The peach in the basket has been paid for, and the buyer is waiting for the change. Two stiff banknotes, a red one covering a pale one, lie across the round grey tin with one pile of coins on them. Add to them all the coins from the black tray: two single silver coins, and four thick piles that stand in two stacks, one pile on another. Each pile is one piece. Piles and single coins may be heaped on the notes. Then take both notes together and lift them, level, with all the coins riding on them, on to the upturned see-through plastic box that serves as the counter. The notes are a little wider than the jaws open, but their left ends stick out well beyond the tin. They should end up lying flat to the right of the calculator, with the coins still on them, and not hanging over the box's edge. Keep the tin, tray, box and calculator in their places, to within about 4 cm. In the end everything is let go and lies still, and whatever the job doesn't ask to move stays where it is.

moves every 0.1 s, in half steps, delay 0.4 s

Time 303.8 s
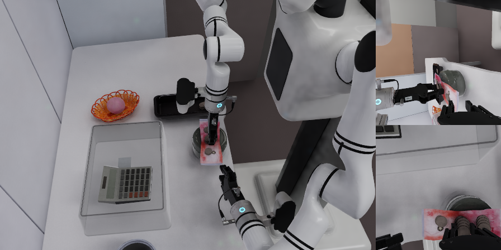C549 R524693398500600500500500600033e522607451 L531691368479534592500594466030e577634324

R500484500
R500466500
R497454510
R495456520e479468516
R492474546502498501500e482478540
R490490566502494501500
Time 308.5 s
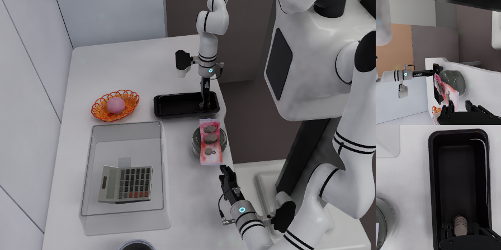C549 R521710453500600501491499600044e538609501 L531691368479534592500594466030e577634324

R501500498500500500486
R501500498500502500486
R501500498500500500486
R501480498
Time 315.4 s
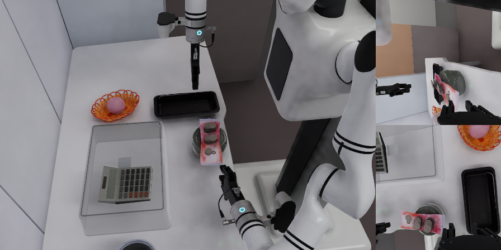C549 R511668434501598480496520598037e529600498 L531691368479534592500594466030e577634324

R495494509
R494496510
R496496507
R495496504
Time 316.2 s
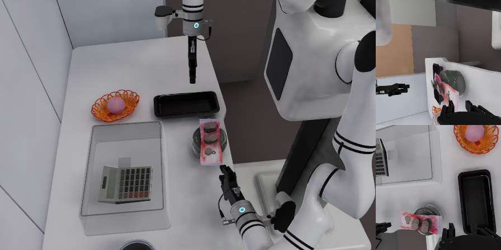C549 R510666438501597477497524597037e532599502 L531691368479534592500594466030e577634324

Le517492478
Le531482453
L495500488e528470440
L493500484498494499500e516462436
L489510475495490497500e506454432
L488518468493488496500e493446427
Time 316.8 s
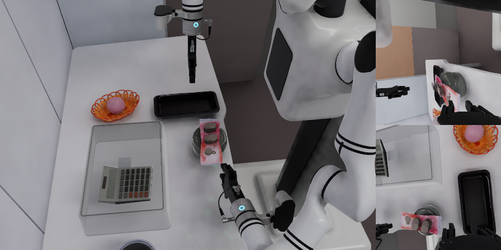C549 R509665438501597476497524597037e532599503 L532691369481533592499594466030e578633322

L491520467491490495500e477434423
L494518474494490494500e456424420
L494520471492490493500e434412418
L496524468492488491500e425410422
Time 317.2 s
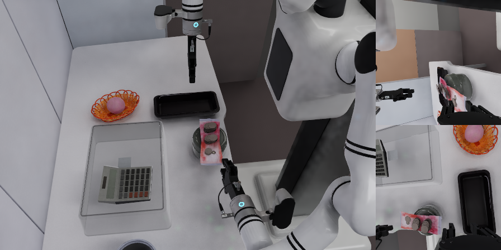C549 R509665438501597476497524597037e532599503 L532689371482530594497595469030e580629314

L496528463490486490500e429414427
L496532459488486489500e433418432
L498536455489484487500e436424438
L497540452487484486500e440428443
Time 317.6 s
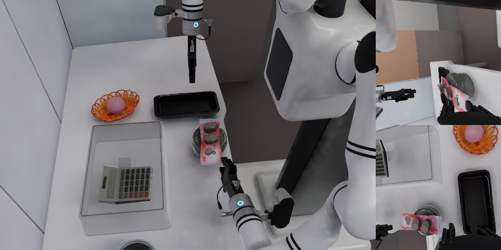C549 R509665438501597476497524597037e532599503 L531687373483529594494595470030e579627310

L498544448486482485500e446432446
L496548442484482484500e452436452
L495550440484480484500e457442455
L495554437481480485500e462446458
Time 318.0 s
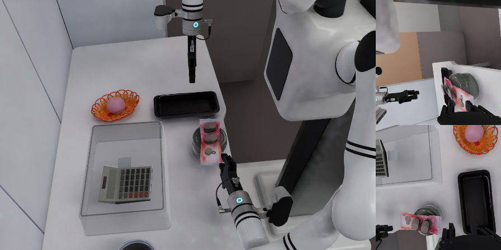C549 R509665438501597476497524597037e532599503 L531686374484527595492596472030e577625308

L494554434481480485500e466450462
L493556432479480484500e471454465
L493556432479480484500
L492556433480480486500
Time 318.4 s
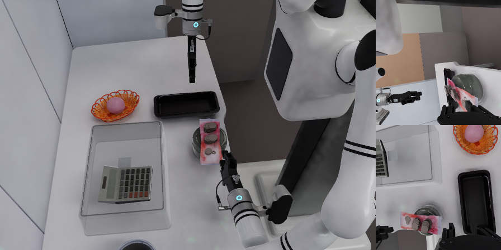C549 R509665438501597476497524597037e532599503 L532684376485524596491596474030e575622306

L499546446484484488500e483468477
L501536459488486489500e481470477
L494536455485486489500
L496538451485486489500
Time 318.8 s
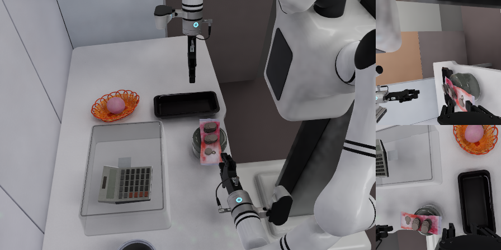C549 R509665438501597476497524597037e532599503 L531686374483527595493596472030e573620305

L498540451486486488500e494480483
L501540454486486488500e493480484
L495524469491490492500
L499526469491490492500
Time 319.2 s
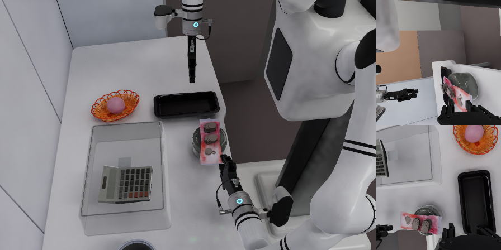C549 R509665438501597476497524597037e532599503 L531686374483527595493596471030e571619304

L502528469491490492500
L502516480494494494500
L501510489498496496500
L500506493
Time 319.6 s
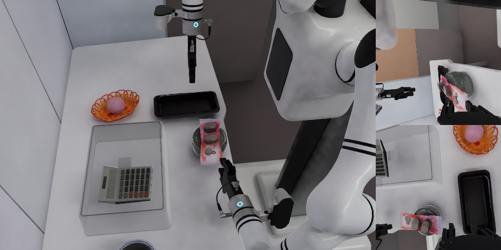C549 R509665438501597476497524597037e532599503 L530688372481529594495595469030e570617303

L502504497
hold
hold
hold
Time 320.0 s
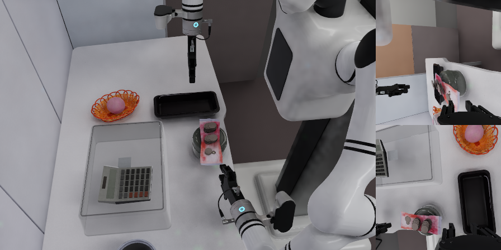C549 R509665438501597476497524597037e532599503 L531691368479533592500594466030e571616302

hold
L495508518503500499500
L490514538507500500500
L489514556512500500500
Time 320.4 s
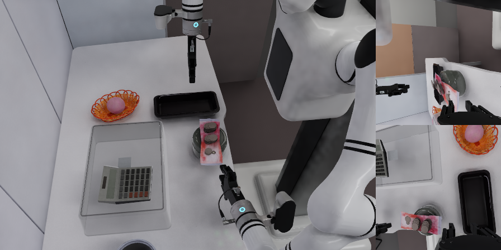C549 R509665438501597476497524597037e532599503 L531691368479533592500594466030e570617303

L490514559509500500500
L491510557506500501500
L488510549
L491510536
L494506531
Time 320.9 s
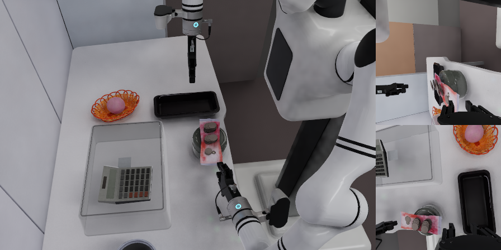C549 R509665438501597476497524597037e532599503 L529694374478530593501595469030e568622308

L495504518500500500494
L497498510500500500494
L498498503500500500489
L499500497500500500489e506506506
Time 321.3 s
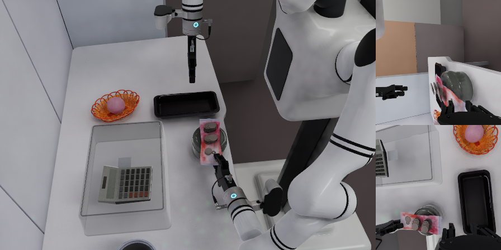C549 R509665438501597476497524597037e532599503 L527697382478529593500596471030e567625313

L499500497500500500489e506508506
L507500504501502498492
L503500502501502498494
L500500500500500500495
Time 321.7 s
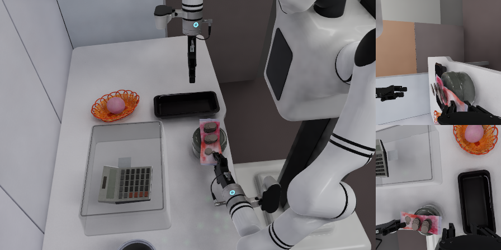C549 R509665438501597476497524597037e532599503 L526697384478529593500596470020e567625313

hold
L499502497500500500505
hold
L502502501500498500500
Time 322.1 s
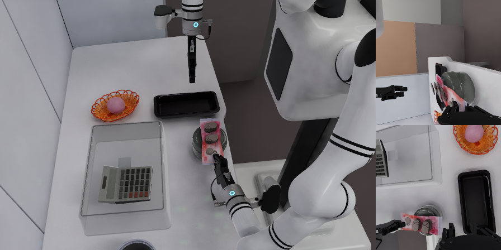C549 R509665438501597476497524597037e532599503 L527697384478528593501596471014e567626314

L503500502502494501500
L506502497504492500500
L508500498505490499500
L510500503507490500500
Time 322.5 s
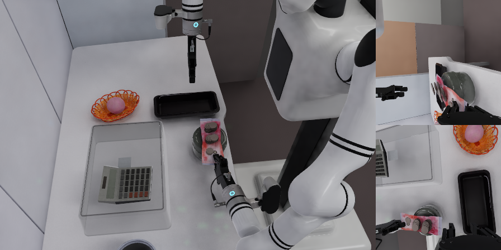C549 R509665438501597476497524597037e532599503 L527697384478528593501596471014e568626314

L513500501506488501500
L514498503509486500500
L517496503509484500500
L518494505511482501500
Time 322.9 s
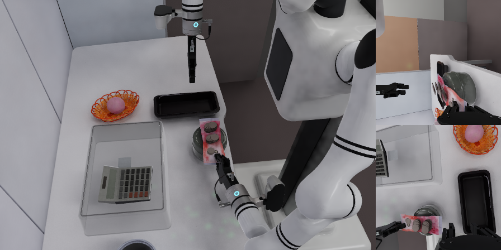C549 R509665438501597476497524597037e532599503 L528697384473525593502597474014e572628314

L519494506511480501500
L518492508511480501500
L517492507511482501500
L513492505509484500500
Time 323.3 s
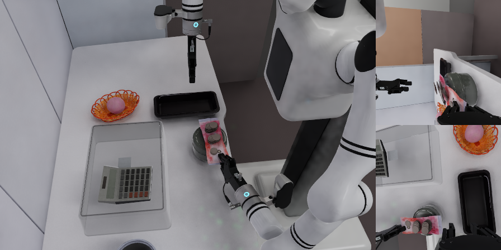C549 R509665438501597476497524597037e532599503 L531696385465521591503598478013e577630315

L508492507507490500500
L506492506506492501500
L507492504505490503500
L505494503503492502500
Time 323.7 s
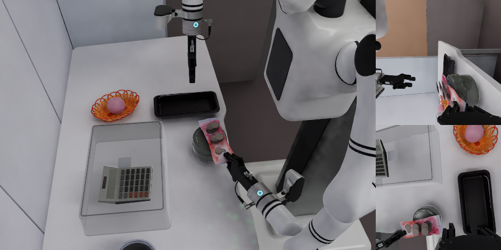C549 R509665438501597476497524597037e532599503 L534696385453516587504599484012e586632318

L502494504504492500500
L502494504503492502500
L502492504503492502500
L502492501504494500500
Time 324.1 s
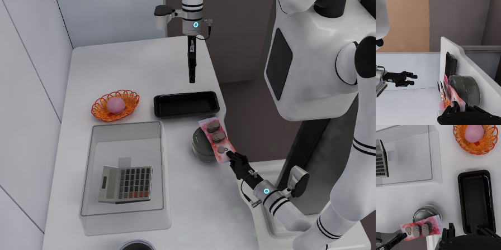C549 R509665438501597476497524597037e532599503 L536695386448513584504599488011e590633320

L500494500
L498496499
L497496501
L497496501
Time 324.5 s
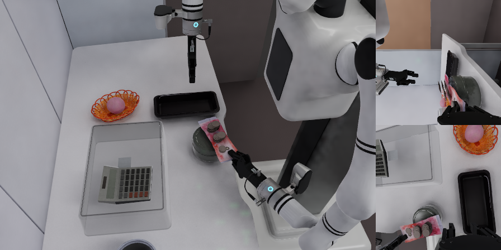C549 R509665438501597476497524597037e532599503 L538695387444511582505599489011e593634322

L497494501
L498496499
hold
hold
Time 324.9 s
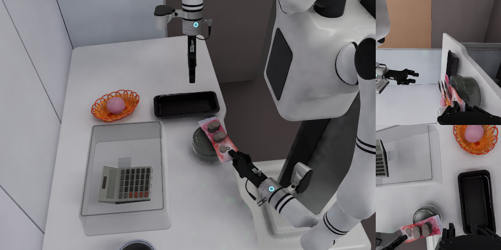C549 R509665438501597476497524597037e532599503 L538695387443511581505599490011e594634322

hold
hold
L499488502503500502490
L497478501505500503490
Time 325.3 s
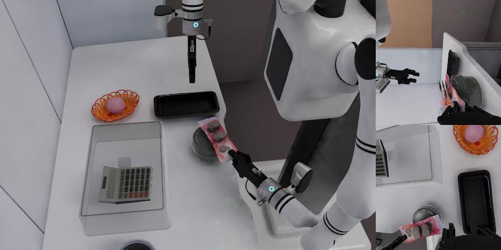C549 R509665438501597476497524597037e532599503 L538695387443510581505599491010e594634322

L496466500509498505491
L496458495510498506492
L486454497511492504492
L475458495507488504492
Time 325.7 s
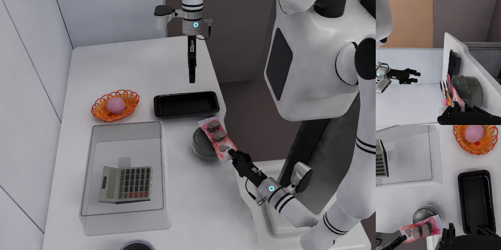C549 R509665438501597476497524597037e532599503 L537693387443509581504600492009e594634322

L469468494503486502492
L466474492500484500492
L471478495500486500492
L478482494500488500492
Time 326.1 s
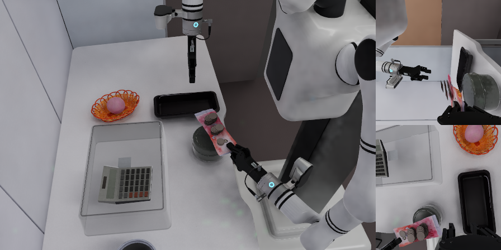C549 R509665438501597476497524597037e532599503 L535685388439501580501600499009e596632320

L489492496
L497496498
hold
hold
